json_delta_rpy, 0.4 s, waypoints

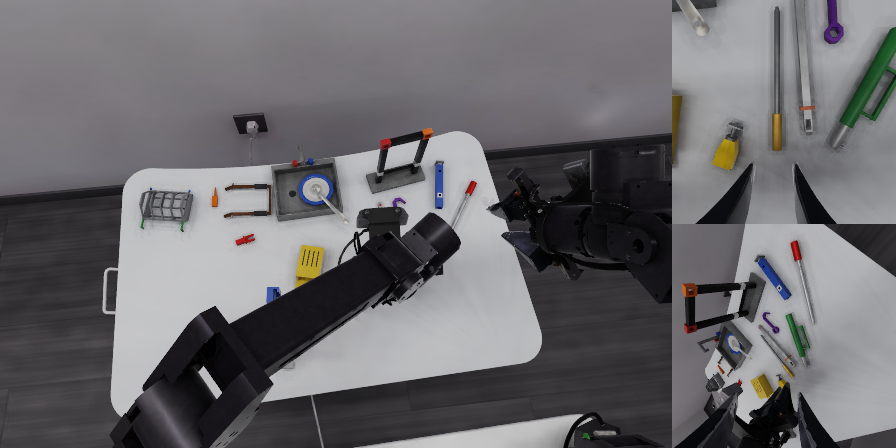R 325 -262 189, 47 32 -83, -67 -49 -56, 44. L 313 -102 51, 30 -3 -95, -9 -100 0, 27. Camera 135 -7 743, 37 -5 -93, -13 -99 0

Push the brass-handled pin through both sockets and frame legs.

{"right": {"position": {"x": 0.0, "y": 0.1, "z": -0.1}}, "left": {"position": {"x": 16.1, "y": -1.7, "z": -38.0}, "rotation": {"roll": 0.1, "pitch": -0.7, "yaw": 0.0}}}
